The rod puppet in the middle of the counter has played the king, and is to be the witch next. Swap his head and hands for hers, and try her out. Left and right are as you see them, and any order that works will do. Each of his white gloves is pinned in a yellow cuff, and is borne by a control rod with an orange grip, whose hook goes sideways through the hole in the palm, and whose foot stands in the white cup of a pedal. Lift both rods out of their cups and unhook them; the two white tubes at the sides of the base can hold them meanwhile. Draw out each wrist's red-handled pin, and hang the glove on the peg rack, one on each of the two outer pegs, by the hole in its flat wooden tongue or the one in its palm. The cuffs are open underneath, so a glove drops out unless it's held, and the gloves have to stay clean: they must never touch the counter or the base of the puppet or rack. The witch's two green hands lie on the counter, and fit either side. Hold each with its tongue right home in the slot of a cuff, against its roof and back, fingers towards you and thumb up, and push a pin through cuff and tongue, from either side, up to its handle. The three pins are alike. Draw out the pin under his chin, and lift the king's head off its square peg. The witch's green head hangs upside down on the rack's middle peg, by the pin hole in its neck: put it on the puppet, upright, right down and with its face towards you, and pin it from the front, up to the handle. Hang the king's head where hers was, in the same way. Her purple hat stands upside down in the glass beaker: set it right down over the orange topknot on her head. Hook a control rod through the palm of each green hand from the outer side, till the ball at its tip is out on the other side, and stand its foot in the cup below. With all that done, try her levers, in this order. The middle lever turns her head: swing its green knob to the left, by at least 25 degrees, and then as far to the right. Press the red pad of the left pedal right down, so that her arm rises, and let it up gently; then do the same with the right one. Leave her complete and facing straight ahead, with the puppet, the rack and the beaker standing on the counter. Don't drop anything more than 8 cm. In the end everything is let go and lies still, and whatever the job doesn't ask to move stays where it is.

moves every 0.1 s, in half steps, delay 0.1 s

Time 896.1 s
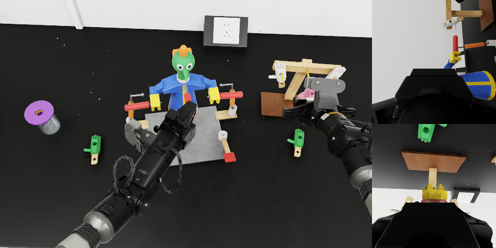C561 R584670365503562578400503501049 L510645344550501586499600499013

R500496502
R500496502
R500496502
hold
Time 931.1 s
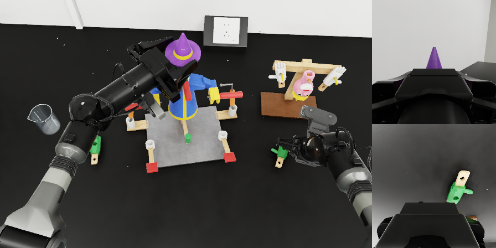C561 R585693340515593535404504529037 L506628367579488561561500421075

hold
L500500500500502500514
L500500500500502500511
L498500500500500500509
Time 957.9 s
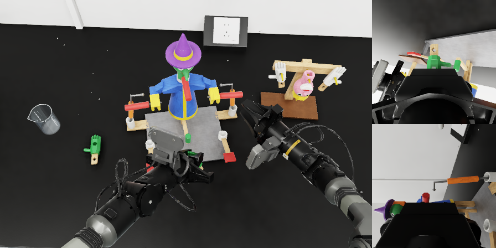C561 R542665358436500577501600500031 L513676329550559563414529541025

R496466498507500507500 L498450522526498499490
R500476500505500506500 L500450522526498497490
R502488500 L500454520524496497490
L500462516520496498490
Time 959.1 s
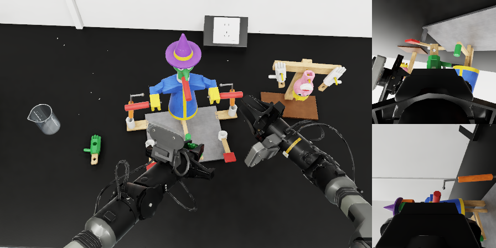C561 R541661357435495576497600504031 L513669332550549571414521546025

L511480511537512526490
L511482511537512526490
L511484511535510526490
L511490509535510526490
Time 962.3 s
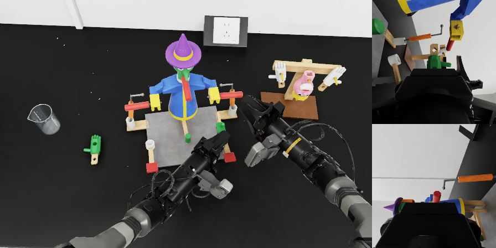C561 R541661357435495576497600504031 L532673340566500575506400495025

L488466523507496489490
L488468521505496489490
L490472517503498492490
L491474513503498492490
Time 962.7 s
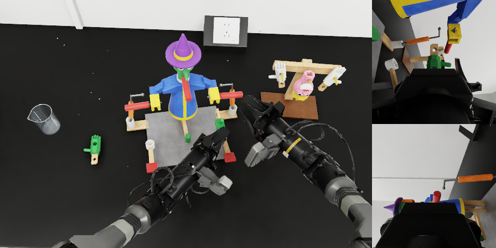C561 R541661357435495576497600504031 L531672342566498575506400492025

L491476511503498490490
L491476511501498490490
L493476509501498490490
L493474509501498490490
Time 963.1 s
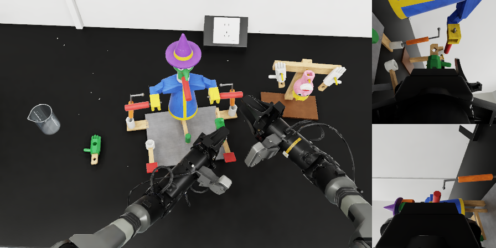C561 R541661357435495576497600504031 L531672343567498575506401492025

L493478509501498490490
L495482507501498492490
L496488502
L498494502
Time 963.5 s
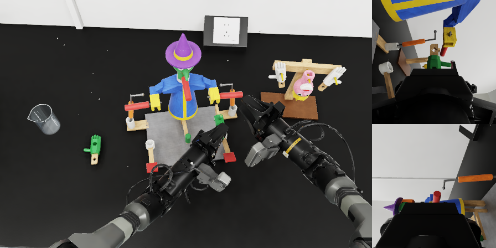C561 R541661357435495576497600504031 L531670344566495575502400491025

hold
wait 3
R491498511
R482496520
R486496520
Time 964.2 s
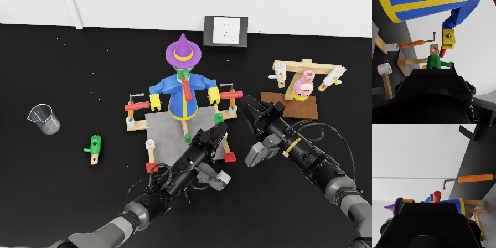C561 R540660358435495576497600505031 L530669344565494575501400491025

R484500522
R487504526
R489504527
R494504521
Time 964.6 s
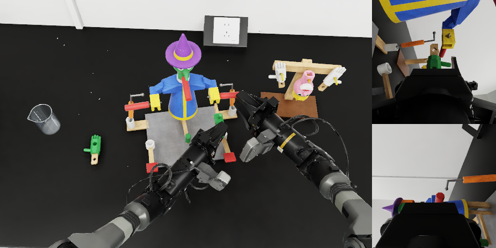C561 R538659360434494575497600505031 L530669344565494575501400491025

R494502519
R494502519
R492500521
R490500521
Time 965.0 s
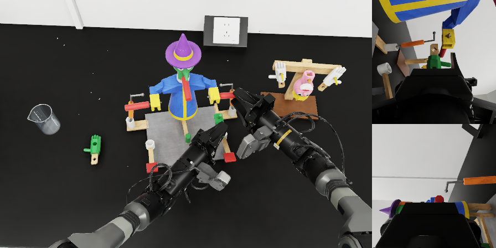C561 R536660362434495575497600505031 L530669344565494575501400491025

R494500519
R498500514
R501500512
R503500510
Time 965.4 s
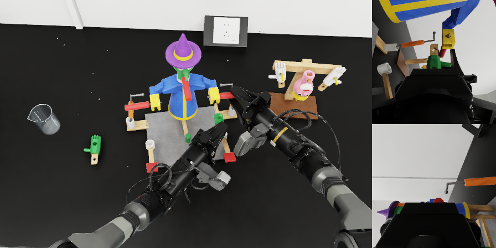C561 R535660364434495575497600504031 L530669344565494575501400491025

R503500510
R503500506
hold
hold
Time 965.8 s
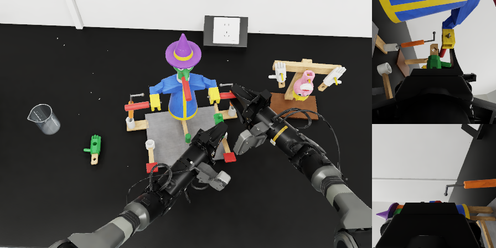C561 R535660365435495576497600504031 L530669344565494575501400491025

hold
hold
hold
R500500500500500500469
R500500500500500500469
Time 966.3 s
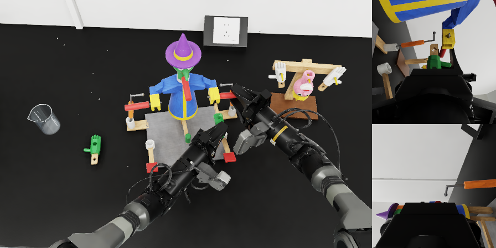C561 R535660365435495576497600504023 L530669344565494575501400491025

R500500500500500500485
R500500500500500500488
R500498500502500500488
R498498500502500500488
R510500501
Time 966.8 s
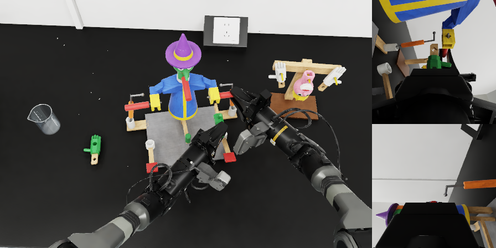C561 R535660365435495576497600504013 L530669344565494575501400491025

R521500504
R525500503
R530500503500498500490
R535500504 L499498506
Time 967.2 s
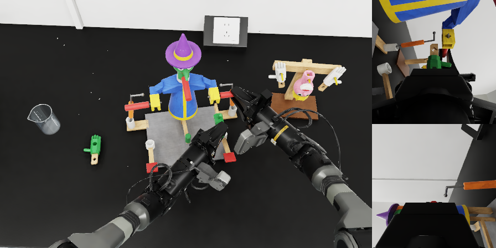C561 R536660365435495576497600504013 L530669344565494575501400491025

R530500503 L497496510
R526500501 L498496514
R518500500 L496500515
R512500501 L498504514
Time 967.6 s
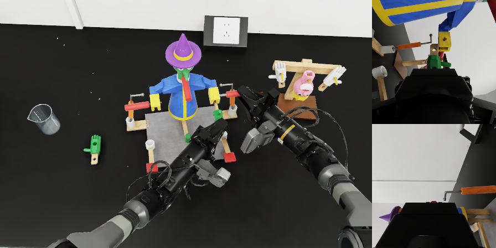C561 R540660366435495576497600503013 L530667346565493576500400490025

R508500499 L500506514
R508498499 L501510510
R508500499 L503514506
R508500499 L504516502
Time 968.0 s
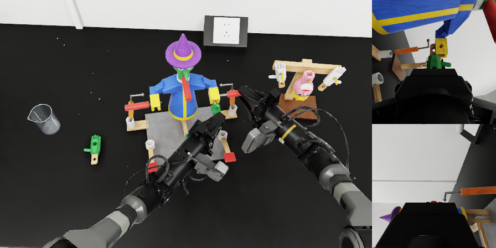C561 R540660366435495576497600503013 L529665348565492576500401490025

R506498499 L504518500
L502518500
L502516500
L502514500
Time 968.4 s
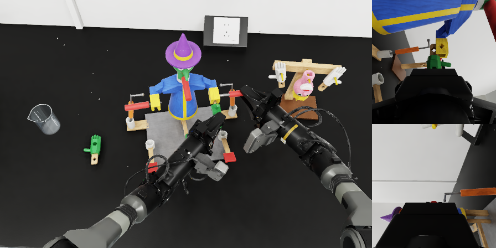C561 R541660366435495576497600504013 L529666349565493576500400490025

L502510500
L502504500
hold
hold
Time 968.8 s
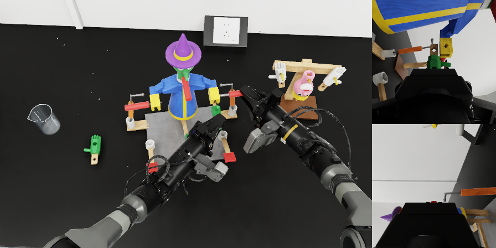C561 R541660366435495576497600504013 L529667349565494576501400491025

hold
L502498498
L502496498
L502490498
L502486498
L500484496
L500480496
L497478494
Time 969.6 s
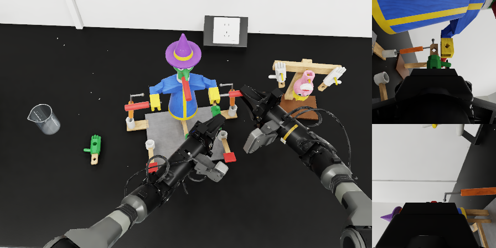C561 R541660366435495576497600504013 L529667349565495576502400492025

L497482494
L495486494
L496490496
L494494497
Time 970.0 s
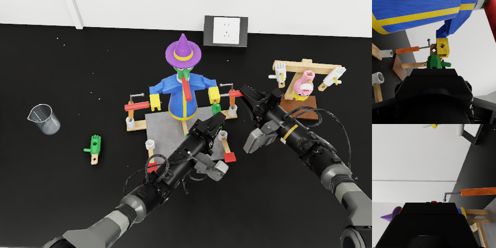C561 R541660366435495576497600504013 L529665348565494576501400491025

L494492497
L494492497
L492492497
L492496497
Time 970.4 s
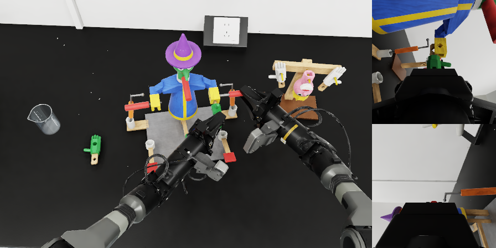C561 R541660366435495576497600504013 L529664348565494575501400491026

L494496497
L498496498
L502494498
L502494500
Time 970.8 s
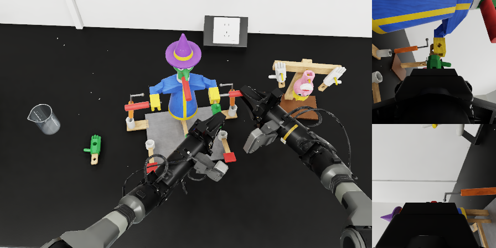C561 R541660366435495576497600504013 L529664348565494575501400491026

L500494500
L500492500
L502490498
L502490498
L502490498
L502492500
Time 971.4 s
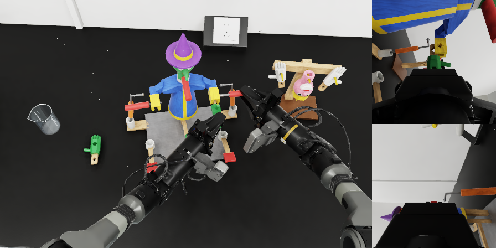C561 R541660366435495576497600504013 L529664348565495576502400492026

L502494500
hold
hold
hold
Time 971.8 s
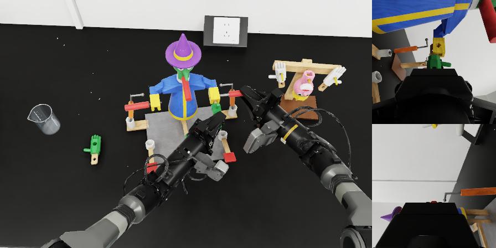C561 R541660366435495576497600504013 L529664348565494576501400492026

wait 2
L498496500
L498492502
L498488502
L496486502
L497490506
L495494511
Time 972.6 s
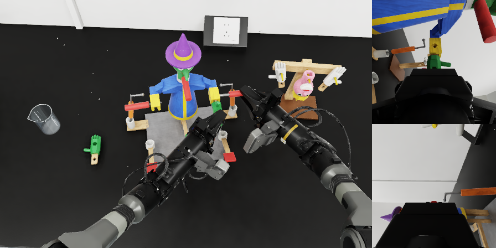C561 R541660366435495576497600504013 L529662348565494576501400491026

L497498508
L497500506
R494502499 L496500504
R490500497 L496500504
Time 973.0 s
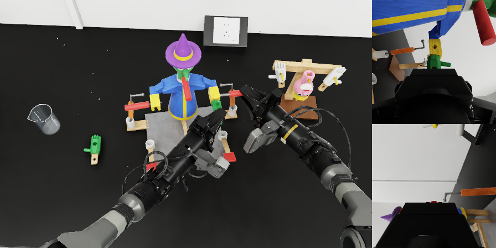C561 R541660366435495576497600504013 L529661349565495576502400492026

R486502498 L496500504
R484502498 L496500504
R481502496 L498500504
R479502496
R483504496
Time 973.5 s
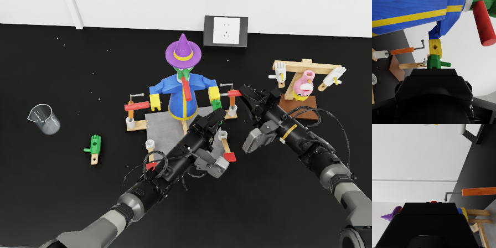C561 R539660366434494575497600504013 L529661349565495576502400492026

R490504497
R494504499
R494502499
R494504499
R494502499
R496502498
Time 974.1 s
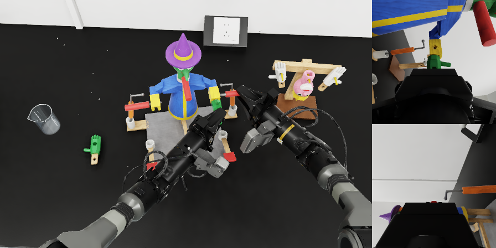C561 R539660366435495576497600504013 L529661349565495576502400492026

R498502498
hold
hold
hold
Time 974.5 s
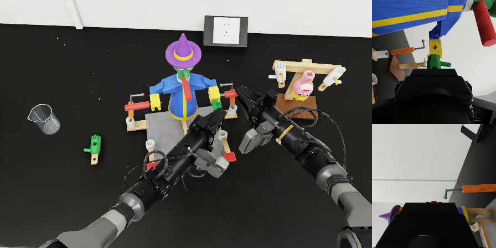C561 R538660365435495576497600504013 L529661349565495576502400492026

hold
R494502499
R488502497
R486500498
R482500498
R482502498
R484502498
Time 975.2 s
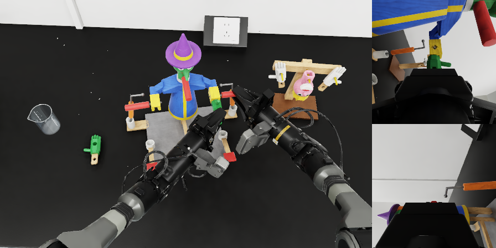C561 R536660365435495576497600504013 L529661349565495576502400492026

R490502499
R496502500
hold
hold
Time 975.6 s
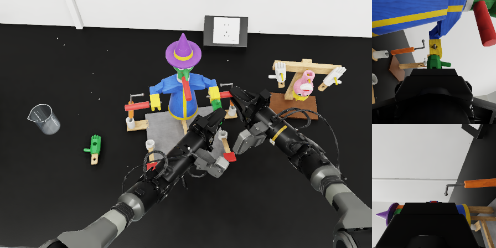C561 R535660365435495576497600504013 L529661349565495576502400492026

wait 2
R498502500500498500518 L500498500502500498529
R498502500500498500518 L500498500500500500529
R498500500500498500513 L500500500500500500523
L498506498498500500505
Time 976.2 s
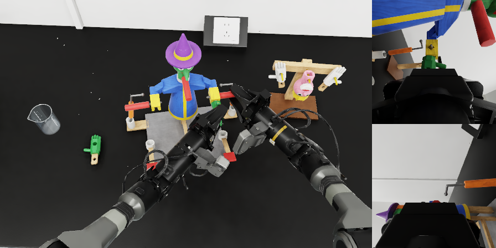C561 R535660365435495576497600504029 L529660349565493575501400490051

L498506498
L498506498
L498506498
R515500486 L484512484
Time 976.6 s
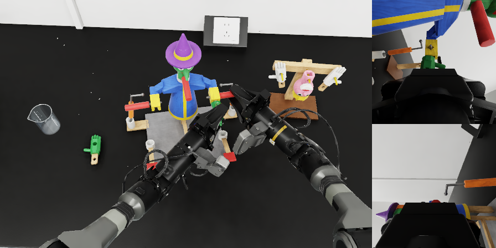C561 R534660365435495576497600504029 L529660349565493575501400491053

R529502473 L470514467
R538502460 L463512458
R546498457502502500500 L461508454
R535494470 L460502446492498497477
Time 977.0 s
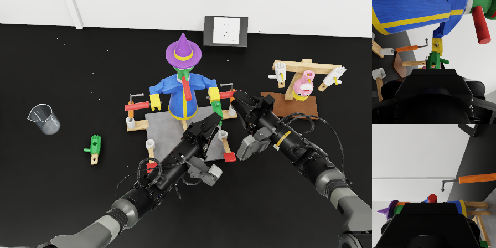C561 R537661361434496575497600502029 L525663344566495575501400493053

R518494482 L459502438477498492477
R509496491 L455496461466494488487
R505498493 L456492483460492482500
R508498495 L456498501456488483500
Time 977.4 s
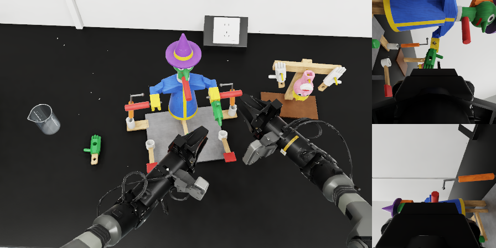C561 R540661358435496576497600503029 L517660335564499576495400503030

R508498495 L455506511454486483500
R506498495 L452512517454482483500
R504498498 L454516519454482483500
L456516519454482481500
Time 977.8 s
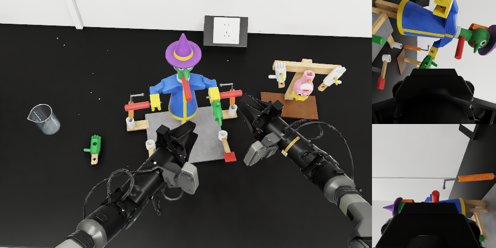C561 R540660358435495576497600503029 L510656336558509581483404523030

L456514519454482481500
L458512519456480481500
L458512519458480481500
L458518517460480482500
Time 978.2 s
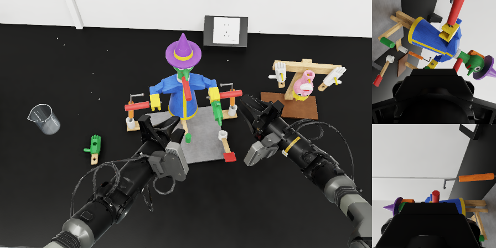C561 R541660358435495576497600504029 L502656339551521584468415541030

L455520515460480482500
L455524515458478483500
L455524513458476483500
L455528511460476486500
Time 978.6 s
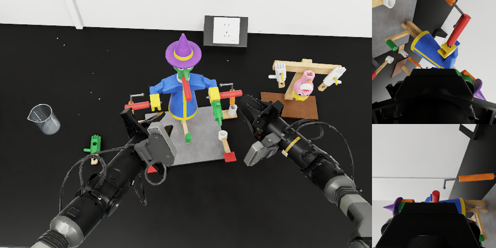C561 R541660358435495576497600504029 L495656341543532584452429552030

L455532509460476486500
L454534507460476486500
L452536503460474486500
L452538501460474488500
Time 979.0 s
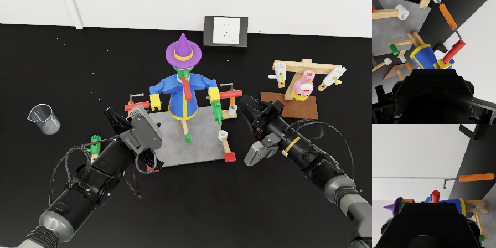C561 R541660358435495576497600504029 L487657343535544582436447556030

L450542500461474490500
L447544498461472490500
L447548496461472490500
L447550492459470490500
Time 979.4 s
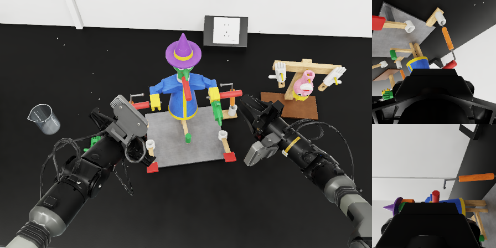C561 R541660358435495576497600504029 L479660343527556578423463552030

L447552490459470494500
L444560488459470494500
L444566484457470497500
L442574482456470499500
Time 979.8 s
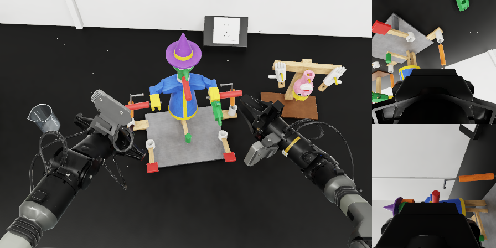C561 R541660358435495576497600504029 L470662341519567572412479542030

L441578478456470499500
L441580476456468499500
L441582472454468499500
L442586470454468501500
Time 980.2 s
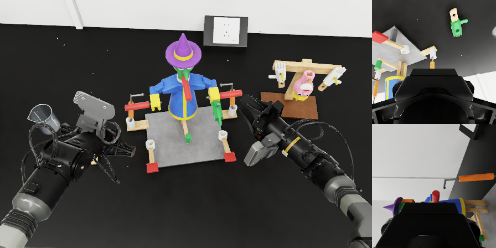C561 R541660358435495576497600504029 L462668339511577562404491528030

L442588466452468501500
L442594464452468501500
L444592464454470503500
L454580467462478504500
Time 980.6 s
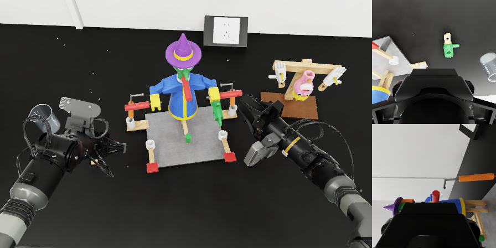C561 R541660358435495576497600504029 L453676337504587550400499510030

L462574470466484506500
L469570473470488505500
L473568475470490505500
L475566475472492505500
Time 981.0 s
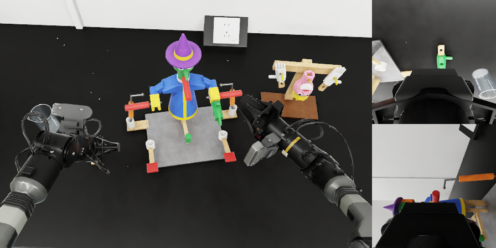C561 R541660358435495576497600504029 L449682336501590543400501499030

L479560472473494507500
L481556474475496507500
L483554476477496507500
L481554476477496507500
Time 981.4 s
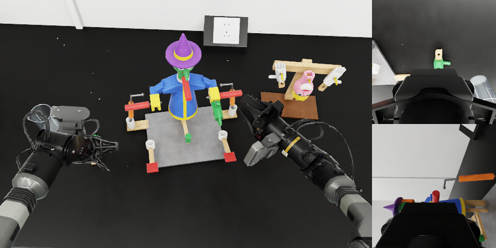C561 R541660358435495576497600504029 L447686337500592540400502494030

L483554476479496506500
L483550478479498506500
L487544475481500508500
L489540475481502508500
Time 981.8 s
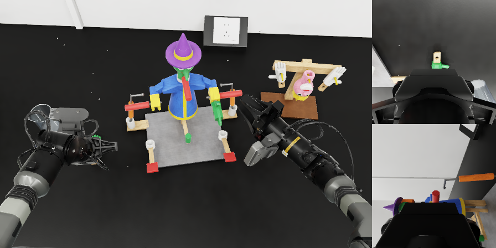C561 R541660358435495576497600504029 L446689337499592538400503491030

L489536475483502508500
L491536475483504508500
L489536475483504508500
L491532477483504508500
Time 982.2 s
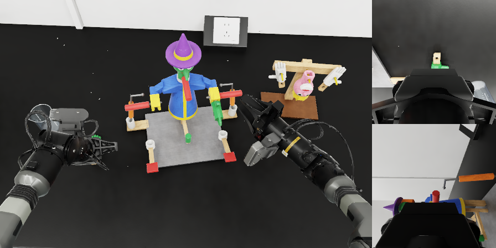C561 R541660358435495576497600504029 L446690337499593537400503491030

L492524479487502506500
L494514485490502505500
L497504492
L497502494
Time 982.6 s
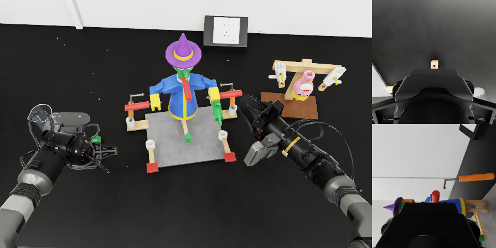C561 R541660358435495576497600504029 L445693334497595532400500491030

hold
hold
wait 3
L500516504
L501530510
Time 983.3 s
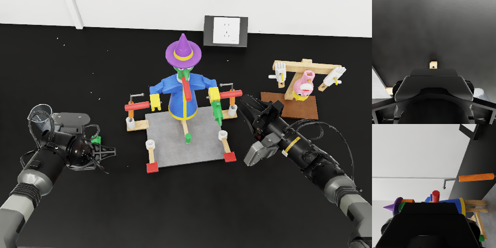C561 R541660358435495576497600504029 L445693334497595531400499492030

L501526508
L501526512
L502524516
L502524518
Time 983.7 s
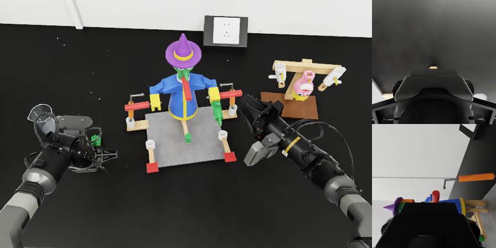C561 R541660358435495576497600504029 L445698334496596529400499492030

L502516514
L499512512
L499510512
L500512514
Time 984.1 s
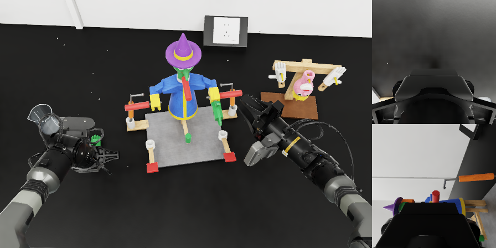C561 R541660358435495576497600504029 L445701335496596529400499492030

L500514514
L500514514
L499506512
L499500512
